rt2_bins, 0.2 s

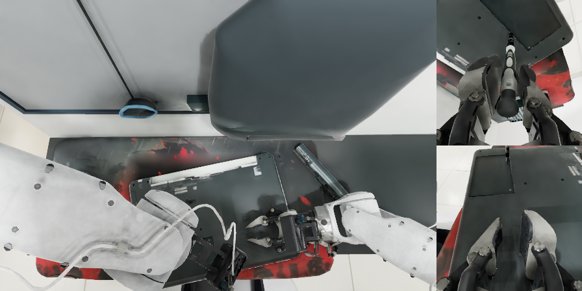R 219 -58 52, -13 97 -19, 99 13 1, 19. L 194 95 152, -1 2 -100, -87 49 2, 16. Camera 187 9 760, 33 1 -94, 0 -100 -1

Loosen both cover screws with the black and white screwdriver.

0 128 128 125 128 128 128 212 129 120 128 127 126 99 255
